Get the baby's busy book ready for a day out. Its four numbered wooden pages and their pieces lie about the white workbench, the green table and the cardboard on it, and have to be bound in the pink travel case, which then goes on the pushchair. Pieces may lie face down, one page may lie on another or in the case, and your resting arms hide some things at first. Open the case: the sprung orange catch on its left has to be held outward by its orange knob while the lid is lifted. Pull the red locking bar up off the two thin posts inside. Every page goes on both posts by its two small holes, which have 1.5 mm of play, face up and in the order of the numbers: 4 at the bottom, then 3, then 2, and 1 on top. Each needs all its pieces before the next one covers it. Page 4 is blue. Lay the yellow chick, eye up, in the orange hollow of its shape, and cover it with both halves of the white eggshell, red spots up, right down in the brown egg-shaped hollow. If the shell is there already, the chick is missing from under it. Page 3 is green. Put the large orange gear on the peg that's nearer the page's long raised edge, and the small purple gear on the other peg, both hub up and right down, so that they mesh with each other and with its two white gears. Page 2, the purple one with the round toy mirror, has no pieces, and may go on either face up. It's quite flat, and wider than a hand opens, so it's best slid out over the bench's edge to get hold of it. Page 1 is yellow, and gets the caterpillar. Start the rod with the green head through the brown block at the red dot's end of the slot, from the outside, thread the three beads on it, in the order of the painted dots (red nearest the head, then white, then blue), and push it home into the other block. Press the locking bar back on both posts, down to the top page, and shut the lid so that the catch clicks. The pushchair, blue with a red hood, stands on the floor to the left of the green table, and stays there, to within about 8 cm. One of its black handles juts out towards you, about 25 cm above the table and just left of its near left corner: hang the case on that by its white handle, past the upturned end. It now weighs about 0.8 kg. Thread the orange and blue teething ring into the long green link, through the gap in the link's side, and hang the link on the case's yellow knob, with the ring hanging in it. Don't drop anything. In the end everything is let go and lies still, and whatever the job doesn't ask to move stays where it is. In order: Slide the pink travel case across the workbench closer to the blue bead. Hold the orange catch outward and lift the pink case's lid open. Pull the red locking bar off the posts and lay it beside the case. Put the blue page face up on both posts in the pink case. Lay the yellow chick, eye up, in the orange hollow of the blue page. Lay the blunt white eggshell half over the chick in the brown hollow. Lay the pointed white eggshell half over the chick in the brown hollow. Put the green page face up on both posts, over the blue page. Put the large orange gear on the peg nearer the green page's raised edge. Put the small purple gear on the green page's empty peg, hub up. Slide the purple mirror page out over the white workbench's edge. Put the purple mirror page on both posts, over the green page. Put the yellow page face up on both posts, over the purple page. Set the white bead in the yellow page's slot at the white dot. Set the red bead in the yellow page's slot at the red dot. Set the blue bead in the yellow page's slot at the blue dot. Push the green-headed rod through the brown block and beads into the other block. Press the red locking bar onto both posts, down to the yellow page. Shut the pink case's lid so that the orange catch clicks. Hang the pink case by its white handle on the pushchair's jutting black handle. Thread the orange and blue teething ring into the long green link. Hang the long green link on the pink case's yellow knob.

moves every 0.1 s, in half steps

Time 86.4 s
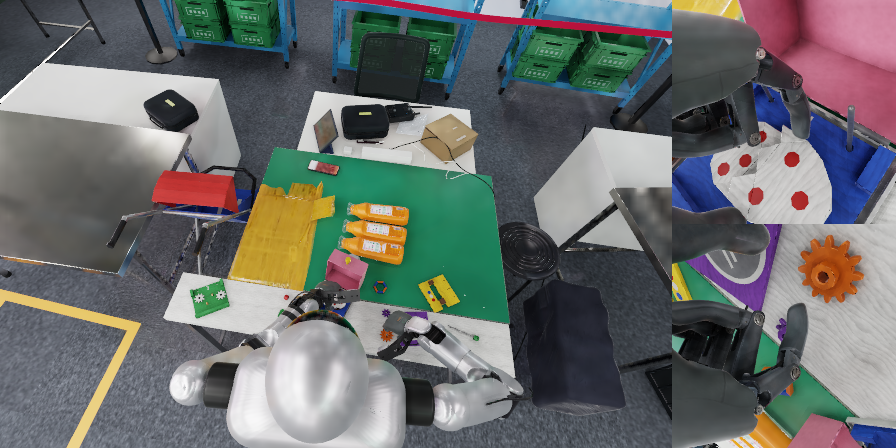C557 R559822336499600501417498556037e618760279 L507828371533594492454509411055e442776307

L500514496
L496510498
L492506503e481500513
L494502502e481500513
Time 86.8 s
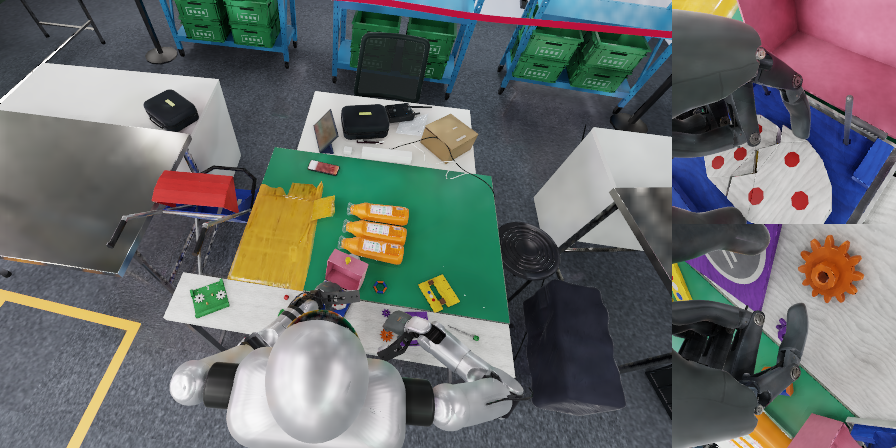C557 R559822336499600501417498556037e618760279 L507829371535593491455509411055e441776308

L490506505
L496502500
hold
hold
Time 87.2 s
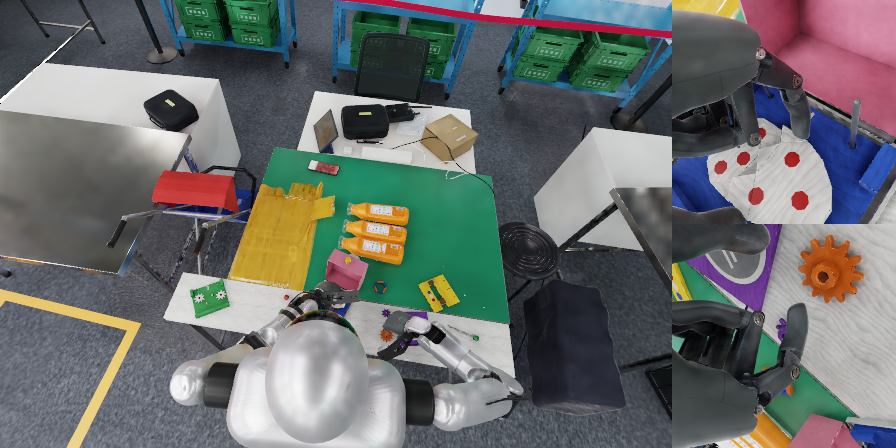C557 R559822336499600501417498556037e618760279 L506829372534594492454509411055e440776309

L498504498
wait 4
L496500498502500500490
L496498498
L498500500
